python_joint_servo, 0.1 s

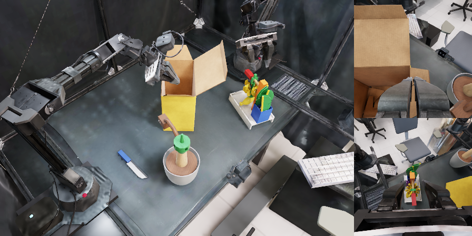R joints 10 -46 49 43 61 -67, -161 -270 240, -66 35 -67, 46 89 1, 45. L joints 16 -5 11 -46 64 75, -32 40 287, -55 -51 -66, -68 73 0, 0. Camera -510 512 918, 45 -44 -78, -71 -71 0
right.servo_j([0.168, -0.794, 0.849, 0.747, 1.059, -1.175])
right.gripper.move(0.045)
left.servo_j([0.280, -0.094, 0.200, -0.807, 1.122, 1.308])
left.gripper.move(0.000)

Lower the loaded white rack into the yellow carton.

right.servo_j([0.194, -0.747, 0.874, 0.775, 1.029, -1.208])
